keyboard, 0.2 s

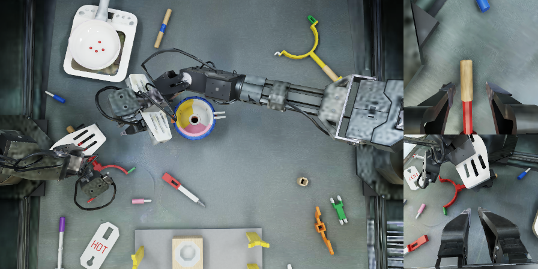R -172 759 62, -73 57 -39, -40 11 91, 11. L -297 831 46, -17 96 24, 82 0 57, 37. Camera 849, 0 100 7, 100 0 0

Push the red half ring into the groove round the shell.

R> x1 L> d1 e1
